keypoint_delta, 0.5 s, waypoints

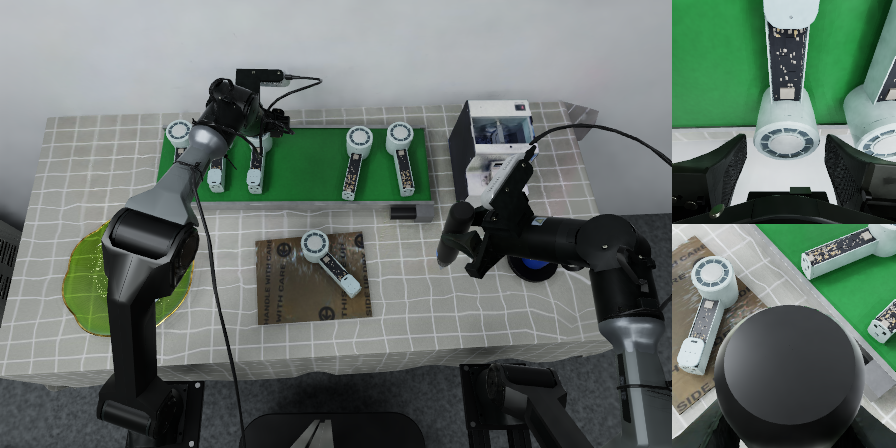R 192 612 247, -57 72 39, 58 2 81, 37. L -148 755 526, 1 90 44, -100 0 2, 67. Camera 857, 1 92 38, 100 -1 0

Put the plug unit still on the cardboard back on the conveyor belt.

R500500500521501530479500470 L550480394495497504504497507
